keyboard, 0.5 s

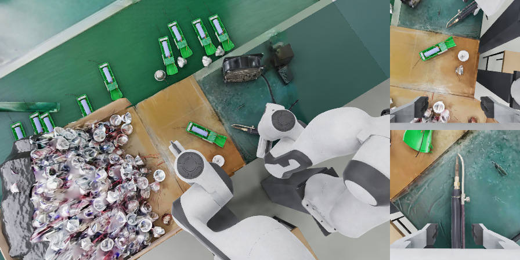R 254 1205 170, 0 100 1, 22 -1 98, 50. L -19 1064 30, 0 100 0, 63 0 -78, 78. Camera 1248, -1 99 15, 100 1 0

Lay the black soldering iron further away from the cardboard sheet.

R> f1 L> r1 w1
